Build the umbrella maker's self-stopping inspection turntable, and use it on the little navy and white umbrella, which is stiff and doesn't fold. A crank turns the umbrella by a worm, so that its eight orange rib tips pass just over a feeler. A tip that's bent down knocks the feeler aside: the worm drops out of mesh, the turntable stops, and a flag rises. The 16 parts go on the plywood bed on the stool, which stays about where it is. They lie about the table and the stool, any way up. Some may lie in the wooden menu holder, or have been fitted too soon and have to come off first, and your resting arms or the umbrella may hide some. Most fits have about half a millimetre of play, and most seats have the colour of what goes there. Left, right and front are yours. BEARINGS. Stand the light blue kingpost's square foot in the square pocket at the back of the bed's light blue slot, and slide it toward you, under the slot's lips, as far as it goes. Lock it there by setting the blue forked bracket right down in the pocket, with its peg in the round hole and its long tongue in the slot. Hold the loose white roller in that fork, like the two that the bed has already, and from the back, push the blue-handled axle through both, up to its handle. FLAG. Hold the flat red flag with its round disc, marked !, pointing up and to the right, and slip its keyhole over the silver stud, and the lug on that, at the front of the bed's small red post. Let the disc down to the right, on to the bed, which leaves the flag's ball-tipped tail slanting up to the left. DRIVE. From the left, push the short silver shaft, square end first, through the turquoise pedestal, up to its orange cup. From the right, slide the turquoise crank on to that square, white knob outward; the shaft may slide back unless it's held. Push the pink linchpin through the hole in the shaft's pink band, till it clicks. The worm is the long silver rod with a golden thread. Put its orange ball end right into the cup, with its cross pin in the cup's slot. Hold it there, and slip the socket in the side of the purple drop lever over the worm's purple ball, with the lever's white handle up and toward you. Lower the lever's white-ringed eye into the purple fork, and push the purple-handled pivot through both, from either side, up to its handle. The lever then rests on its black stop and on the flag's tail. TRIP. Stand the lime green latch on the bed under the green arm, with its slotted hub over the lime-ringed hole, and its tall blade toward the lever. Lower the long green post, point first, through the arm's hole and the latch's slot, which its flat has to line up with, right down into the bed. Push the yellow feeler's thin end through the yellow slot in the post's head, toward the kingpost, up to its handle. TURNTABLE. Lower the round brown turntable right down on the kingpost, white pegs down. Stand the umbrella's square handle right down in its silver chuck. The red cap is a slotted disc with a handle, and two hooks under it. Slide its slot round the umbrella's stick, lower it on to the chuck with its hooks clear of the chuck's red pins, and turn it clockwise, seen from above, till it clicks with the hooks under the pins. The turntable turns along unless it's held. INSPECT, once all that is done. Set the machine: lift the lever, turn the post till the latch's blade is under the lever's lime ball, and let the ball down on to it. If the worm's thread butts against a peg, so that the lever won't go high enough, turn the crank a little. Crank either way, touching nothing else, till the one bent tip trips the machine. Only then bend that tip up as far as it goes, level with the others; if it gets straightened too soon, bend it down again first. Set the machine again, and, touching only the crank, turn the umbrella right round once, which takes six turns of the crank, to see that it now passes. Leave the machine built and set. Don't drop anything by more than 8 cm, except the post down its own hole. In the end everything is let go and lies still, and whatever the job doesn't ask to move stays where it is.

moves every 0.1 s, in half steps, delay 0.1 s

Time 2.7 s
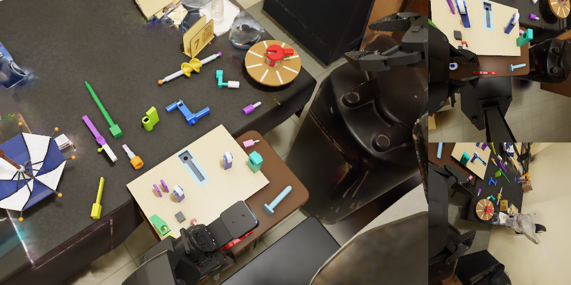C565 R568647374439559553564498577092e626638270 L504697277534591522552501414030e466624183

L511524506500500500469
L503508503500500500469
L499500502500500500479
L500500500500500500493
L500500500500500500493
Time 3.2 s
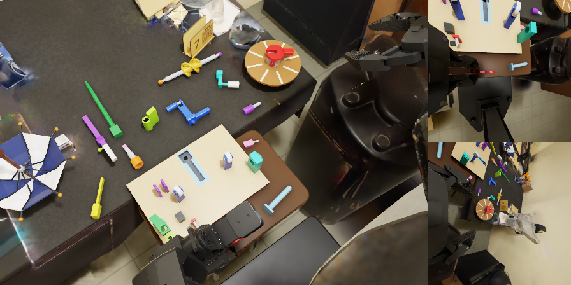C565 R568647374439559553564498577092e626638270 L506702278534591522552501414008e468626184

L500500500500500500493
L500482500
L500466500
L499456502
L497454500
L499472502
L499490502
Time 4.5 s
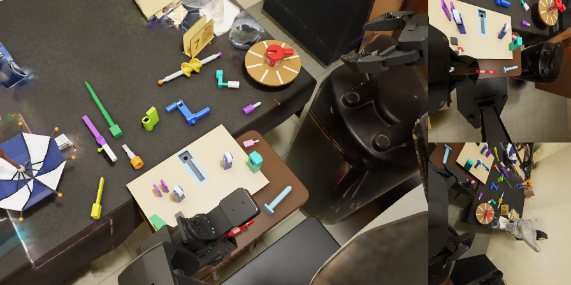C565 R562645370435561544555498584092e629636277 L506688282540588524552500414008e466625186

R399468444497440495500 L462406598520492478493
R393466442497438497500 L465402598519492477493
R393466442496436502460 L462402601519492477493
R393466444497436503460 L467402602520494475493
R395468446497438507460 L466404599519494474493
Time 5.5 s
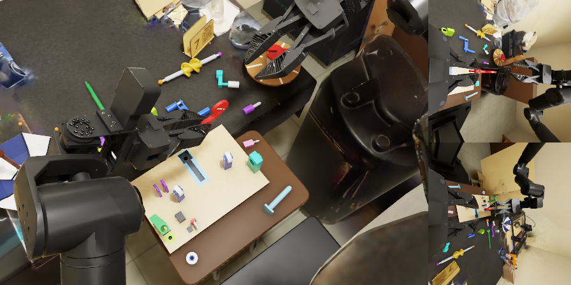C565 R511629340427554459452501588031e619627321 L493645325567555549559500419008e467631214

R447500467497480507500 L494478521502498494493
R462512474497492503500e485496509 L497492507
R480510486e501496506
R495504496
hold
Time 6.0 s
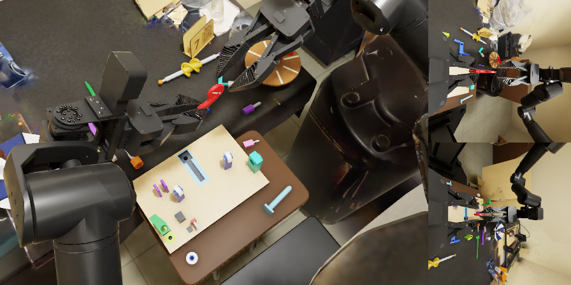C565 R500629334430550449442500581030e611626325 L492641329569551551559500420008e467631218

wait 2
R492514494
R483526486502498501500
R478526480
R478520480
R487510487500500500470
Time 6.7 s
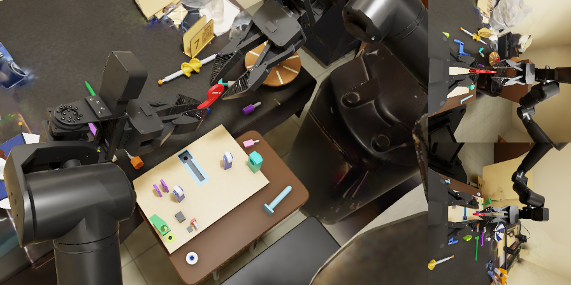C565 R497633332430550449441499581030e610628324 L492641329569552551560500420008e467631218

R497504495500500500470
R498500499500500500479
R500500497497500500494
R500500497497500500494
R500500497500500500494
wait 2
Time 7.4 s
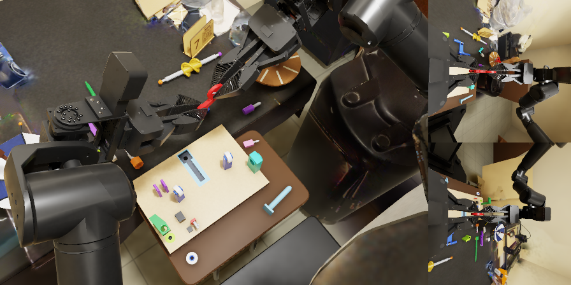C565 R496634331430550449441499581007e609628323 L492641329569552551559500420008e467631218

hold
hold
L499500502500500500514
L499500502500500500510
L500500500500500500508
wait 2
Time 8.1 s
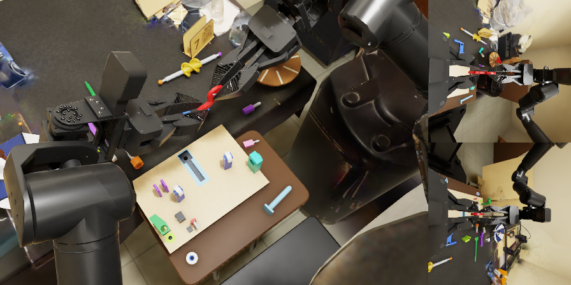C565 R496634331430550449441499581007e609628323 L492641329569552551560500420016e466631218

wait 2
L483486486
L463472473
L454470471
L460474476
L479486485
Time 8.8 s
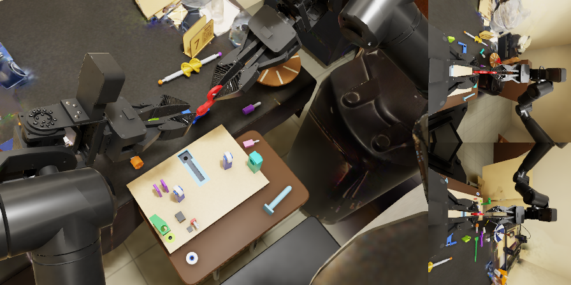C565 R496634331430550449441499581007e609628323 L486636324569551551559500419017e464630216

L491496495
hold
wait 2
L488506480497506495500
L479510462492510488500
R500520477501500498494 L479530431485512477500
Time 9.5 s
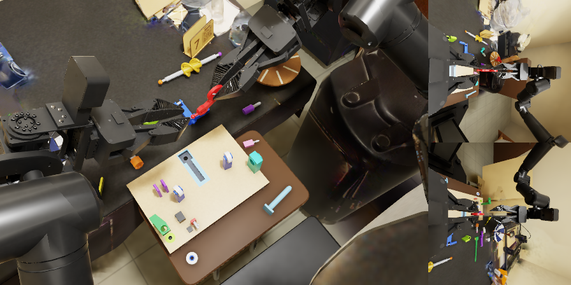C565 R496634331430550449441499581007e609629322 L484635320572550548556497418017e462628213

R502542456502500494494 L493542404480516471500e482482436
R503570420505498491494 L501558390472510465500e486480419
R503586404506498489494 L504562384466504462500
R505596389506498487494 L516564382463498457500
R505598389507498488494 L519562384463492457500
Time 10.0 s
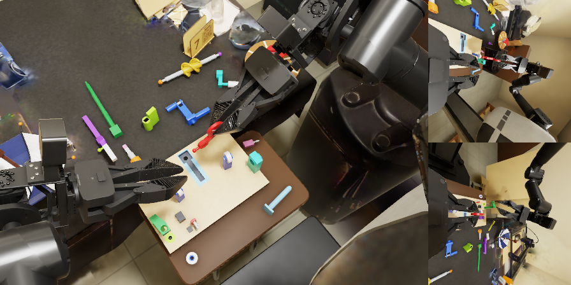C565 R496649317433557453442499581007e613632315 L485645295589533531542464417017e461625198

R506596384506496489494 L524562385457484458500e516476405
R506596384506498487494 L525562386453480457500e514464400
R505590389506498487494 L525568384447476460500
R504584390505496491494 L529566387445470463500
R500574415503498493494 L533562393444468465500
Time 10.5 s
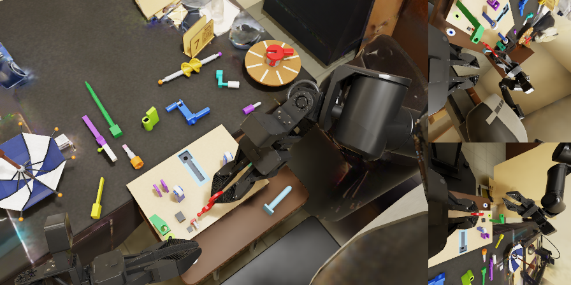C565 R497673292439567458442499581007e616636305 L491660267592511538531421447017e468621177

R494564434502498491494 L535558397444468467500
R485534477 L537556404441468471500e551466431
R478510508 L537554407440468472500e553468440
R483498517 L537550417446472477500
R492498507 L537544429451474481500
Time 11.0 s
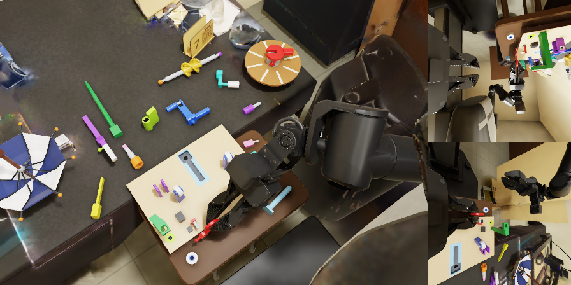C565 R494683284443571459441500581007e614638301 L500674243581511557513401501017e482615160

L533532452467482486500
R498498496 L530522470481488492500
R498496496 L516512487490494497500
R498496496 L504504495e498494496
Le491494498
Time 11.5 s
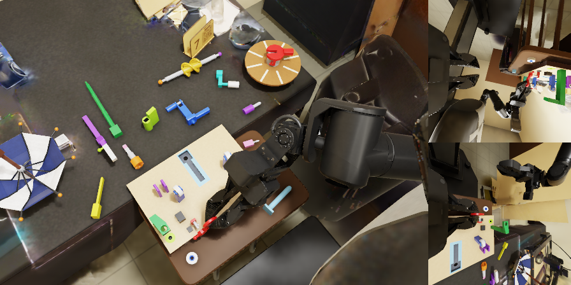C565 R494683284442570459441500581007e613638301 L507680234575518563503403524017e492613155

L500504497
L501502498
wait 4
R497500503
R496502505
R495502509
R495502509
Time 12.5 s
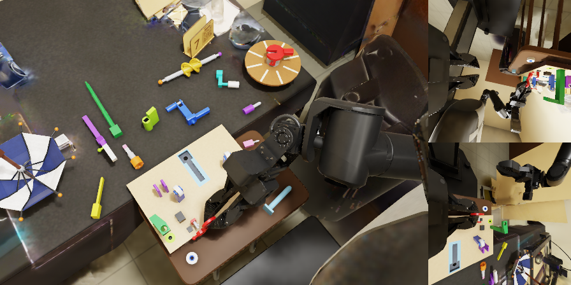C565 R493683284442570458441500581007e612638301 L507680233575518563503403524017e491613154

R494500511
R494500511
R494500511
R494500511
R494500511
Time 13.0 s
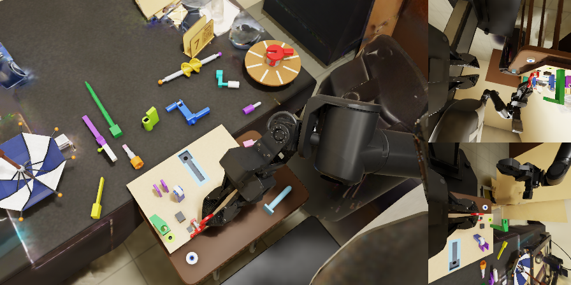C565 R492683286443570458441500581007e611638302 L507680233575518563503403524017e491613154

R491500514
R493498512
R494498511
R494498511
R494498511
R494498511
R495498509
R495498509
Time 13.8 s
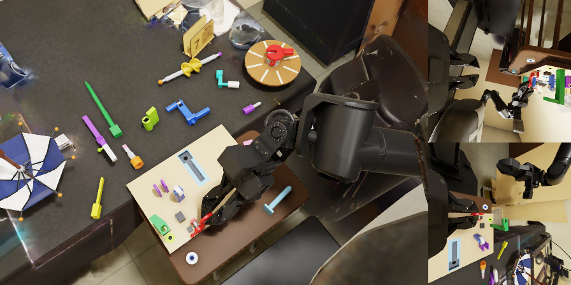C565 R492683286443570457440501580006e611638302 L507680233575518563503403524017e491613154

R497500507
R497500507
R497500507
R497500507
R497500507
R497500507
R497500507
R497500507
R498500509
R498498506500502503495
R499498504499502507495
R501498506497502510495
R501498506495502509495
R499498507
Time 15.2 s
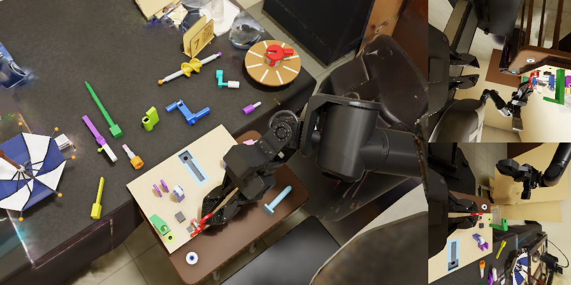C565 R492683286440567456441500581006e613638301 L507680233575518563503403524017e491613154

R499498507
R499498504506500492495
R497498503511500486495
R499500502507500495495
R502504501498500506495
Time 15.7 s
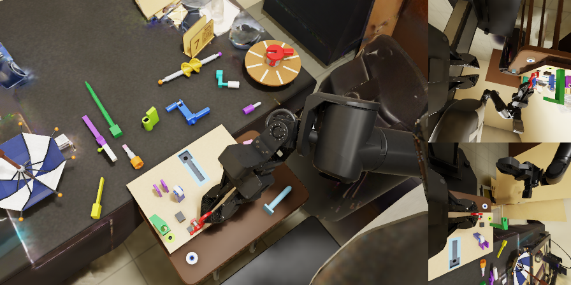C565 R491682287442570458441500581006e611638302 L507680233575518563503403524017e491613154

R506506499492500509495
R508506496490500510495
R507506495495500503495
R503504493
R503504490501498493495
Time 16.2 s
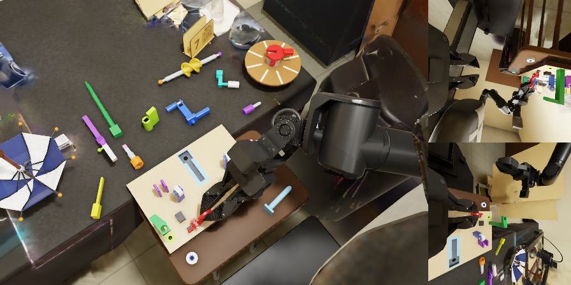C565 R491683288437565457442498581006e614638300 L507680233575518563503403524017e491613154

R503502490503498490495
R500502490505498491495
R502500488503498493495
R503500490
R503500490
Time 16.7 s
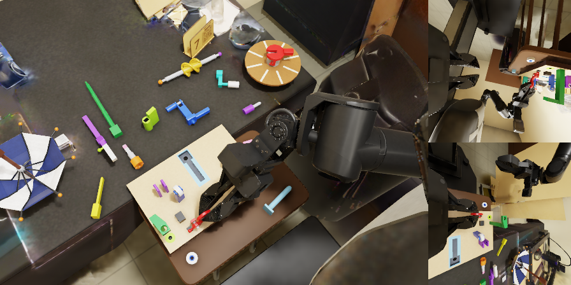C565 R490682288441570459442499582006e611638302 L507680233575518563503403524017e491613154

R506500492497498503495
R508500493494498508495
R508500493491498508495
R508500493492498507495
R508500493498498499495
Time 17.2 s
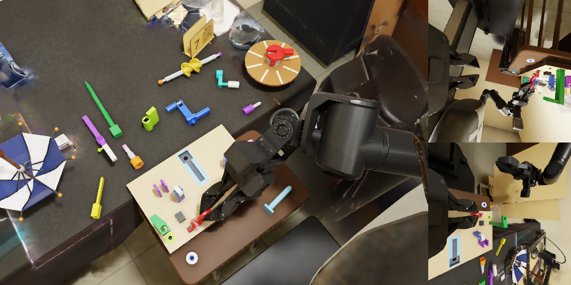C565 R491683288438566457442498582006e613638301 L507680233575518563503403524017e491613154

R508498493503498493495
R502500494502498494495
R497502497
hold
R501502496
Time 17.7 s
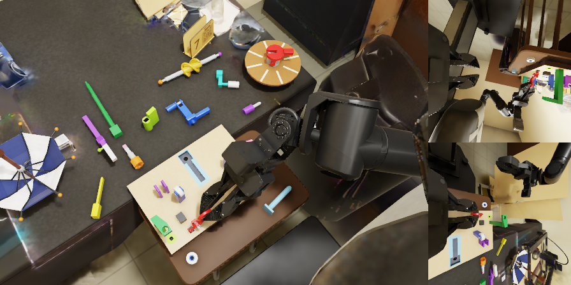C565 R491683288440568458442499581006e612638301 L507680233575518563503403524017e491613154

R501502496
R501502496
R501502496
R501502496
R501502496
R501502496
R501502496
R501502496
R501502496
R501502496
R501502496
R500502497
R499502502
R497502503499498502495
R495502506
R498502506
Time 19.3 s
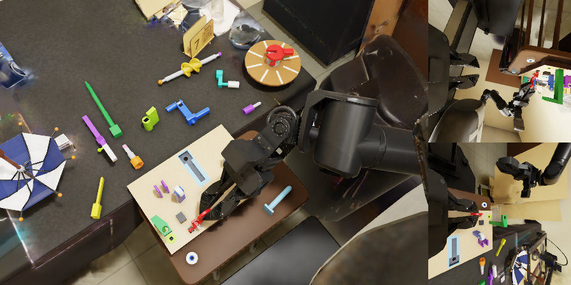C565 R490683288440567456441499581006e612638302 L507680233575518563503403524017e490612154

hold
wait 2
R500502503500500500514 L477500494502504504500
L453498488502508510500
R512512507 L423498502507526529500
R522522508498498499494 L405498518512540543500
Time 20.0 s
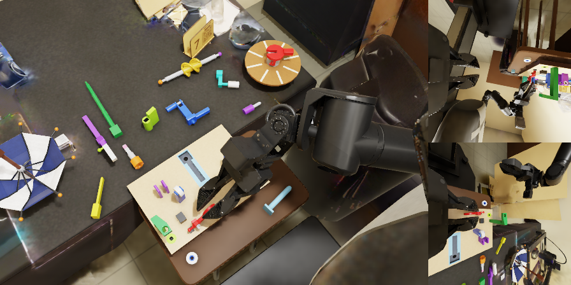C565 R490683290439567457441498581015e612638302 L501681232577522559510403522017e484611156

R527536511500500497491 L408494541519550546500
R522538510500500497493 L422498545522552546500
R517538501 L436498551524554543500
R516546503 L440498552526556541500
R519544502498502493509 L447500552527556540500
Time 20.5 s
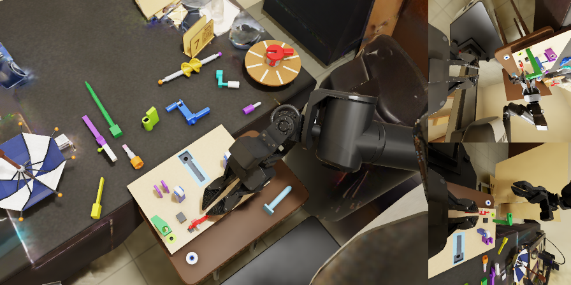C565 R492686292438565456440496580007e615637302 L480681242583547530552415491017e461605167

R523542503498502490509 L452500553528556538500
R538526513499502489507 L457500556529558534528
R550512520499502489500 L458498558530558532528
R555506524499502489500 L461500558529558531521
R540494520499502494500 L462500559530558530508
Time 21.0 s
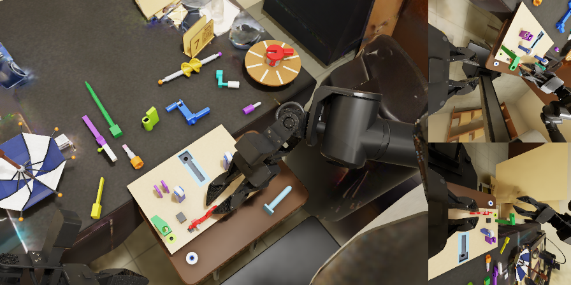C565 R496688295439566457441498581015e618637303 L467681255572569505558444441039e449604181

R516484503 L465502562531558528500
R510498498 L465502562531558528500
R506502492 L470502563530558527500
R506502492 L471502564530558527500e483500550
R505502494 L473502565529558528500e483494550
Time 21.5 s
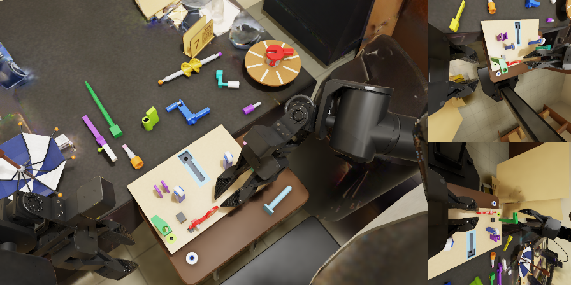C565 R499686297439567457441498581015e621636304 L458682271550586494526478406044e446608193

R504502495 L468502564527558530500
L474502567527558530500
L477504569526558531500
L481502572526558534500
L482502576525556536500
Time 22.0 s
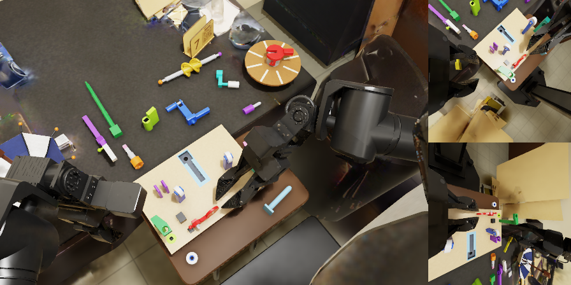C565 R500686296439567457441499581015e621636304 L451683287520598498475503403044e444608205

L487502580523554539500
L493502585520554542500
L505504589518552545500
L514506597518548548500
L533512589514536537500
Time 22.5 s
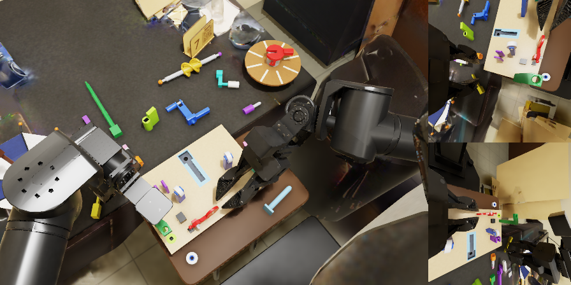C565 R500687296439567457441499581015e621635304 L447685309483597515432500426044e445611217

L545516575507526526500
L532524549504514514500
L517530529502504504500
L500520510
L502506504
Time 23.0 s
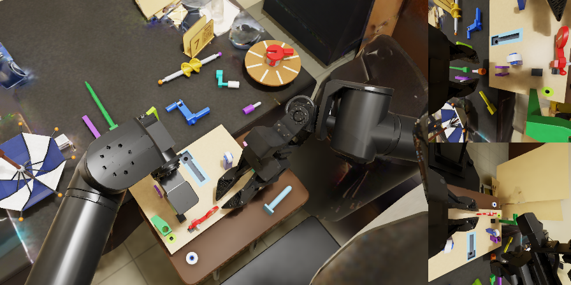C565 R500687296439567457441499581015e621635304 L453690322470592524422491438044e450615227

hold
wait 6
L492520504503502497500
L485538509504502495500
L483544505
L488542506
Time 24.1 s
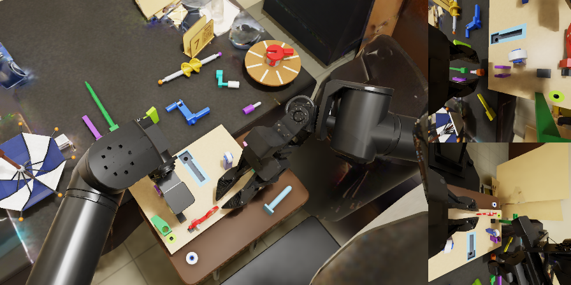C565 R500687296439567457441499581015e621635304 L451694324472592526422494438044e451615228

L497526503500500500460
L498508499500500500460
L503502500501500498465
L503502500500502497477
L501502498498500499477
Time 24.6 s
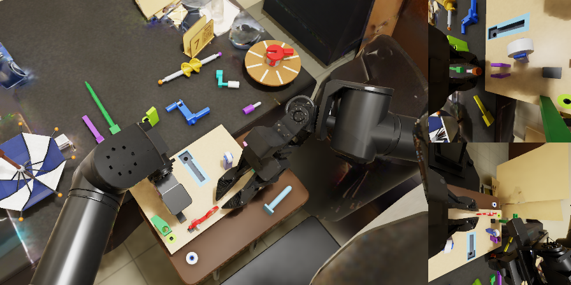C565 R500687296439567457441499581015e621635304 L450699325472592526422494438023e452616229

L501502498500500500477
L501484498
L501468498
L499454502
L496450505
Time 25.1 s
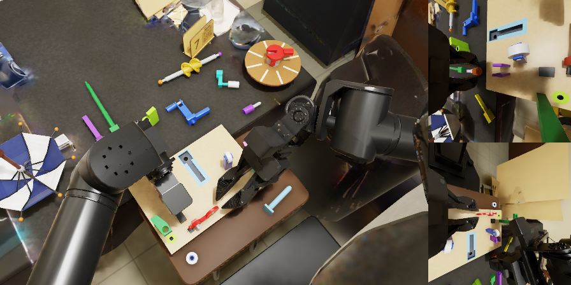C565 R500687296439567457441499581015e621635304 L451695324472593526422494438023e451615229

L496468505
L496486505
hold
hold
R514484501494504495500 L513474493502510507490
R529468505488508493500 L528452484504520514490
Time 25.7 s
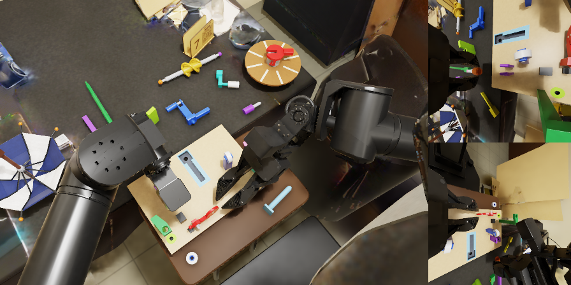C565 R500686296440567456441501581015e622635303 L450689324472592527421494439023e449614227

R560462515477516487500 L553446476510540526490
R592468520465524479500 L566452469514556537490
R611482525461528479500 L580466465512562536490
R618492526458528479500 L580474465511564534490
R618508526459526477500 L579480466511566534490
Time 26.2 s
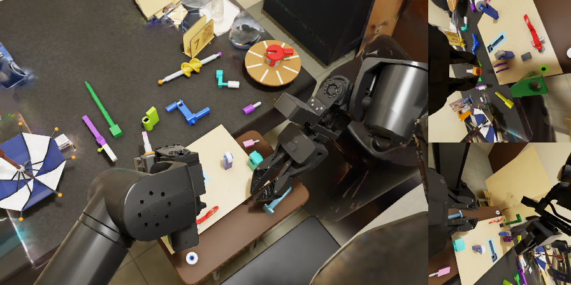C565 R521679298442562447457533584015e633632299 L463677319463578550407473474023e445611218

R612514527464526481500 L580488465509564533490
R596524524469522485500 L579494463506564531490
R582532520474516487500 L579498466505566529490
R553532514483510492500 L572504468503564528490
R534534509491508495500 L573512467500562526490
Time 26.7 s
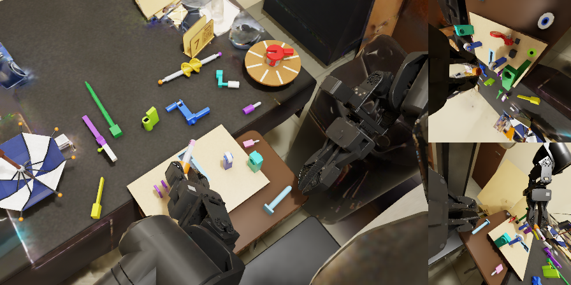C565 R545684302440553440477561576015e644627292 L482673312479564574419446524023e442606210

R516520505 L572522468495560525490
R506508502 L572534468494560523490
L563548486493548518490
L554560497493534512490
L540538514496516505490
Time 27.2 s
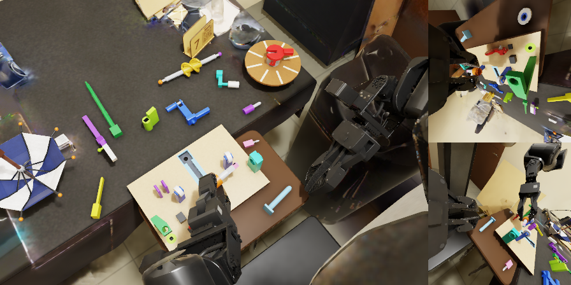C565 R548687303440553440480563575015e645626291 L499681308504564577451434558023e439601213

L532518518
L519502515
L508500506
hold
hold
